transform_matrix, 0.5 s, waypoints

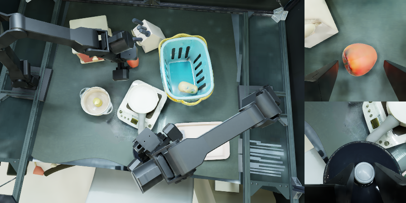R -222 -45 153, 18 38 -91, 77 -62 -11, 21. L 122 66 55, 24 -40 -89, -97 -11 -21, 61. Camera -237 -57 859, 23 2 -97, 9 -100 0
right matrix: 0.607 0.774 0.181 -0.222 0.682 -0.624 0.381 -0.045 0.407 -0.108 -0.907 0.153; gripper: 0.021
left matrix: 0.013 -0.971 0.237 0.122 -0.912 -0.109 -0.395 0.066 0.410 -0.211 -0.887 0.055; gripper: 0.061

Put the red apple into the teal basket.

right matrix: 0.607 0.774 0.179 -0.223 0.684 -0.624 0.379 -0.045 0.405 -0.108 -0.908 0.153; gripper: 0.010
left matrix: 0.008 -0.971 0.239 0.129 -0.913 -0.104 -0.395 0.054 0.408 -0.215 -0.887 0.028; gripper: 0.040
